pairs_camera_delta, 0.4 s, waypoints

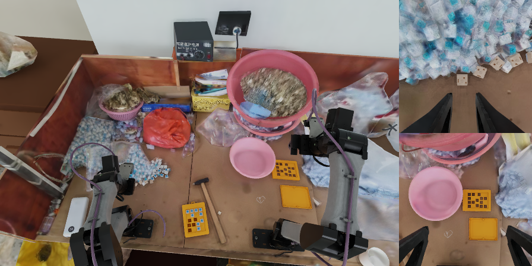R 375 49 794, -1 10 99, 100 7 1, 90. L -313 237 959, 0 32 95, 100 7 -3, 25. Camera 981, 2 -55 -83

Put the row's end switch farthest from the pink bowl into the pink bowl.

L: position x=-2 y=+9 z=+29 rotation rx=+2.0 ry=+0.2 rz=+0.5 grip=-1
